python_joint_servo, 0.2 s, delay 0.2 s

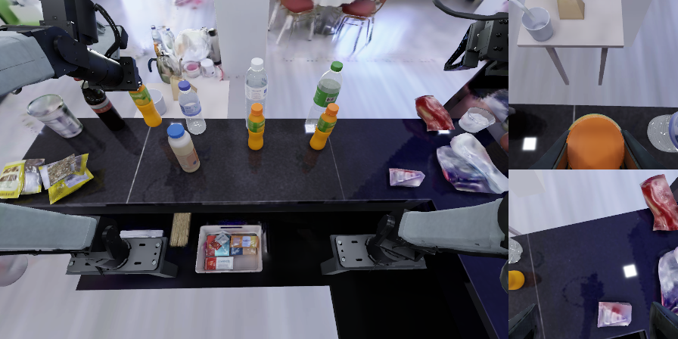R joints -25 74 95 -78 -7 -11, 269 -411 323, 54 -11 -83, -20 -98 0, 70. L joints -2 79 62 -30 -2 -3, 390 300 198, 69 1 -73, 2 -100 0, 31. Camera -88 0 554, 51 -2 -86, -2 -100 2
right.servo_j([-0.439, 1.295, 1.656, -1.358, -0.128, -0.198])
right.gripper.move(0.070)
left.servo_j([-0.041, 1.386, 1.090, -0.517, -0.041, -0.050])
left.gripper.move(0.031)

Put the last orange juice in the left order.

left.servo_j([-0.463, 1.234, 0.937, -0.574, -0.313, -0.329])
left.gripper.move(0.000)
